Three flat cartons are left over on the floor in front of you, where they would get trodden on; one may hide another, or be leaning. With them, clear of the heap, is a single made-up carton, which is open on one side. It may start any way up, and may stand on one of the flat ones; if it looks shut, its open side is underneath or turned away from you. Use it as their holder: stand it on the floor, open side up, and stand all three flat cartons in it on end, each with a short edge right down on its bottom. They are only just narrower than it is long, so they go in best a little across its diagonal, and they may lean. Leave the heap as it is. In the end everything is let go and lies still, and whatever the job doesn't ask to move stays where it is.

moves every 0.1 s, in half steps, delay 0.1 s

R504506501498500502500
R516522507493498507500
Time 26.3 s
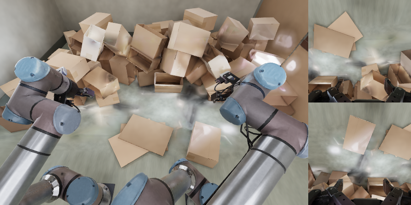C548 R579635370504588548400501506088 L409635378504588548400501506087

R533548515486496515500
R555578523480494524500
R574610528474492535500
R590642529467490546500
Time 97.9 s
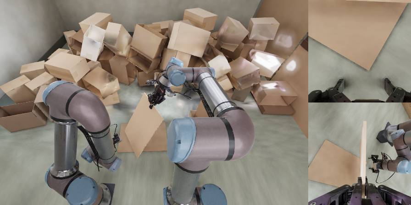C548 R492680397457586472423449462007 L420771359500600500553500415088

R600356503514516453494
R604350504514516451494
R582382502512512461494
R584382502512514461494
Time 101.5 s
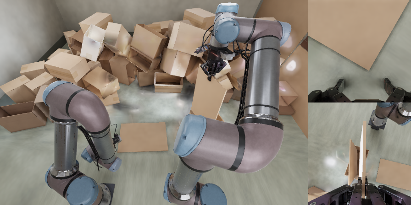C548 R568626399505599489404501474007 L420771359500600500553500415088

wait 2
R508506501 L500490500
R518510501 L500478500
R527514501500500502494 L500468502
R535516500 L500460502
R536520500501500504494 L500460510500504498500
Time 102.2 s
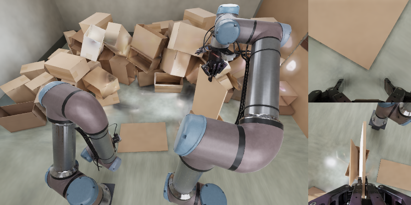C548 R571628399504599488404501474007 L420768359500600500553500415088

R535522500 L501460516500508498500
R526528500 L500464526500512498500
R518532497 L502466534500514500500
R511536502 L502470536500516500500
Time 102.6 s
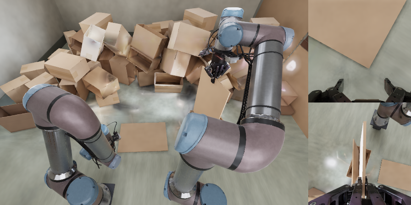C548 R574631399503599488404500474007 L420765360500600500551500414088

R507538507 L503470538500516500500
R504538511 L501472540500516500500
R502538514 L501472542500518500500
R503540508 L502480544500518500500
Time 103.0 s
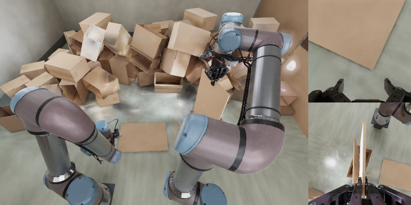C548 R575636400503599488404500474007 L421761365500600500544500410088

R502542502 L504488544500520500500
R503542493502500502494 L504498546500520500500
R504538485505500503494 L504504546500520500500
R505536481507500503494 L504508546500520500500
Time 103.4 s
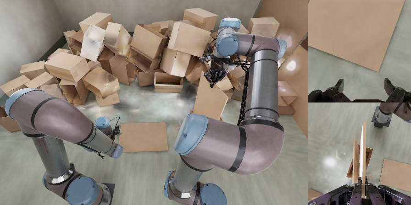C548 R576641400503599488404500474007 L421759371500600500537500407088

R504536477509500503494 L504512546500520500500
R504536477509500503494 L504512546500520500500
R504536475509500503494 L504514546500520500500
R504536475509500503494 L502514546500520500500
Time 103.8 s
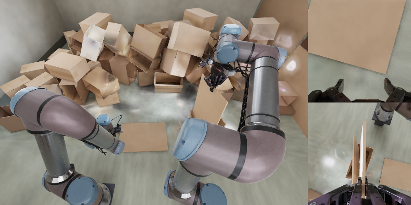C548 R576646397501600491404499474007 L421761376500600500529500404088

R504536475509500503494 L502514546500520500500
R506536477509500503494 L500514547500520500500
R506536477509500503494 L500514547500520500500
R506536477508500501494 L500516547500520500500
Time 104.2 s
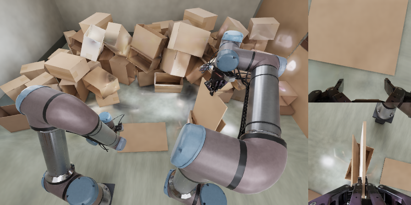C548 R577650395501600494404499474007 L422762381500600500522500402088

R506534477508500501494 L500516545500520500500
R505538481506500501494 L499514541500518500500
R506540487 L500514535500516500500
R507542493 L499512531500514500500
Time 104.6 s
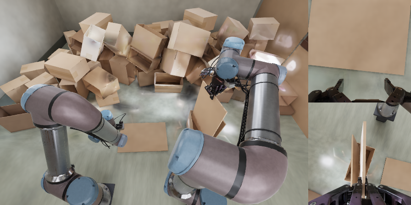C548 R578655392500600497404499474007 L422764387500600500513500401088

R508544497 L499510527500512500500
R508546499500500502494 L498510525500512500500
R506546501 L498510525500512500500
R506546501 L498510525500510500500
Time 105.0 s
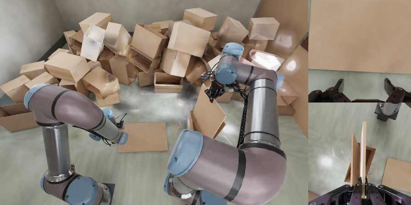C548 R579660391500600498404499474007 L422765389500600500508500400088

R506544501 L498508523500510500500
R506544501501500504494 L499506516500508500500
R506542501 L500504510
R506542501 L499502506
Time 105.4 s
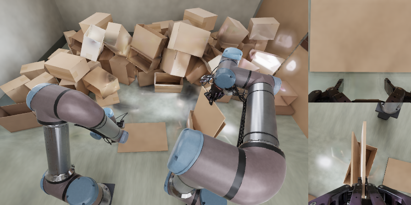C548 R579666391499600497404498474007 L421766392500600500504500400088

R506540501 L501502504
R506538501
R506534501
R506530501
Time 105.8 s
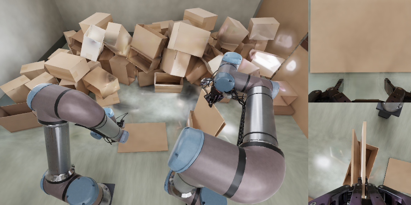C548 R580671391498600498404497474007 L421767392500600500503500400088

R504526501
R504524501
R504522501
R504520501
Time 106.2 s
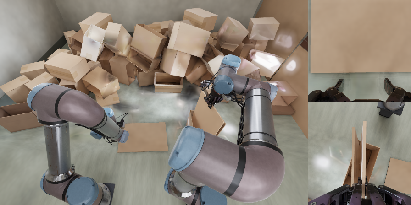C548 R581674392498600498404497474007 L421767393500600500503500400088

R502518502
R502516502500500502494
R502514502
R502512502
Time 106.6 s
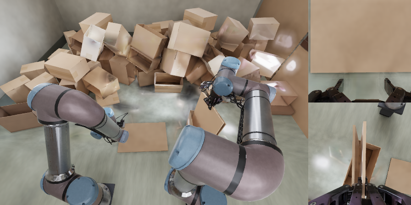C548 R581677392498600498404497474007 L421767393500600500503500400088

R502510500
R502510500
R502508500
R502508502
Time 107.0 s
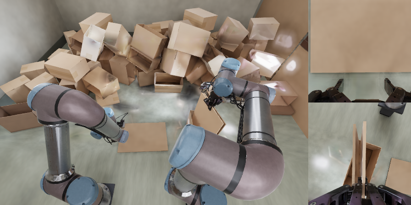C548 R581678392497600498404497474007 L421767393500600500503500400088

R500508502
R500508502
R500508502
R500508500
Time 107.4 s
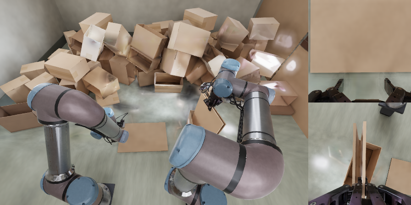C548 R581679392497600498404497474007 L421767392500600500503500400088

R502508500
R502508500
R502506502
R502506502
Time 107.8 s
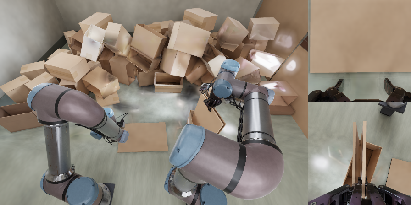C548 R582680391497600498404497474007 L421767392500600500503500400088

R502506502
hold
hold
hold
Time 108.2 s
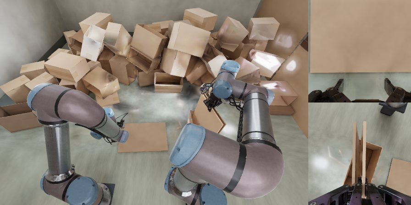C548 R582681392497600498404497474007 L421767392500600500503500400088

hold
hold
R502496502500500502514
R502494502500500502511
R504472501500500502512
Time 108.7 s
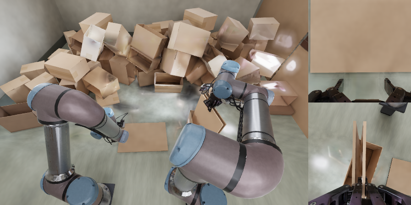C548 R582681392497600498404496474007 L421767392500600500503500400088

R507450503500500500512
R507410503500500500516
R507374505500500500505
R465362506500512502540
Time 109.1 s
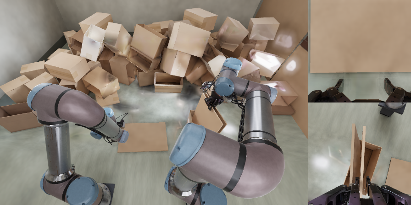C548 R583676392496600498404496474018 L421767392500600500503500400088

R422362507498526502540
R382368508499538504540
R395402506499532504540
R383406506499536504540
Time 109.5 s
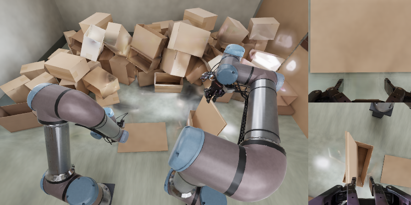C548 R574658393495600497401494484046 L421767392500600500503500400088

R373406508499540506540
R359398508499544506529
R386418508501536504525
R377414507499538504520
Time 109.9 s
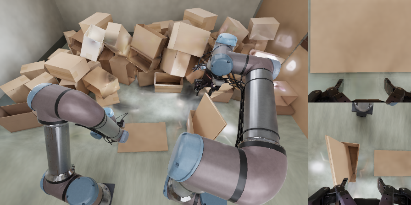C548 R559647394492600498400492500078 L421767392500600500503500400088

R371410508499540506510
R397428506499532504500
R425448503499524504500
R456468502500514502500
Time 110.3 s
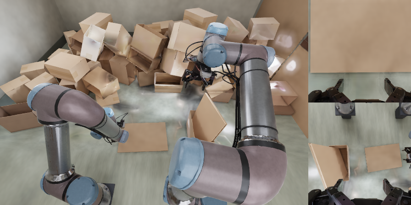C548 R547639395490600499401490513088 L421767392500600500503500400088

R478484500500506500500
R488490500
R494494499
R498496498
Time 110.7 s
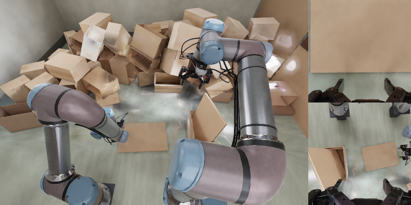C548 R543636395490599500402490517088 L421767392500600500503500400088

hold
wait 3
R501508504
R499526518
R496554537
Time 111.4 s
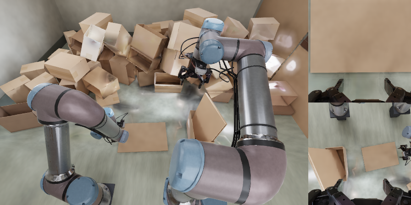C548 R543636395490600500402490517088 L421767392500600500503500400088

R492592558
R485630578
R477668591
R468706599
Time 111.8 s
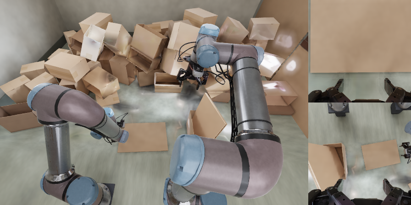C548 R542648403490600500402490517088 L421767392500600500503500400088

R458738599
R466692573
R458712564
R450732551
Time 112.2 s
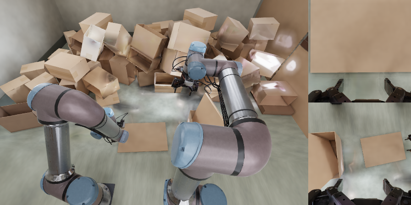C548 R538673414490600500402490517088 L421767392500600500503500400088

R438764539
R448714525
R441728508
R435736489
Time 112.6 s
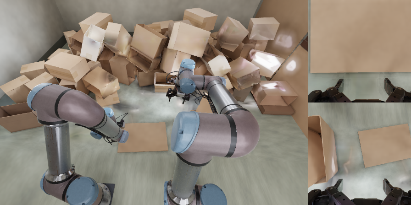C548 R533698419490600500402490517088 L421767392500600500503500400088

R430754470
R442700469
R441700451
R442694437
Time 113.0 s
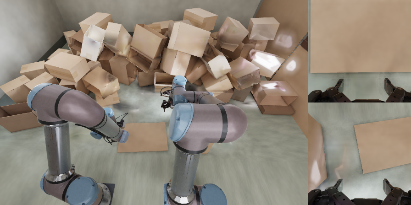C548 R525725417490600500402490517088 L421767392500600500503500400088

R440696423
R442690411
R447670408
R454644411
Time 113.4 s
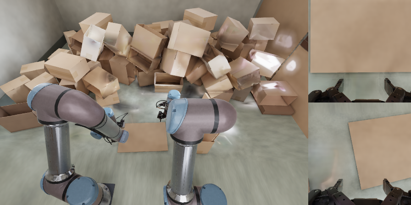C548 R519748409490600500402490517088 L421767392500600500503500400088

R464614421
R473580440
R483552458
R490530475
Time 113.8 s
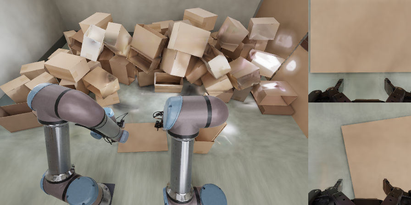C548 R514762400490600500402490517088 L421767392500600500503500400088

R494516487
R495508493
R497504494
R497502496
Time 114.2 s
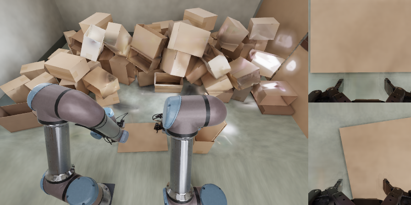C548 R513765398490600500402490517088 L421767392500600500503500400088

R497502496
hold
hold
hold
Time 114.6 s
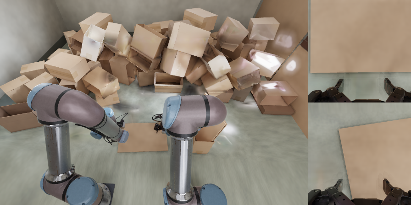C548 R513765397490599499402490517088 L421767392500600500503500400088

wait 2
R502502502 L500502500
R502504502 L500504500
R502506502 L500506500
R502506502 L500508500
R502506502 L500508500
R502506502 L500508500
R502506502 L500508500
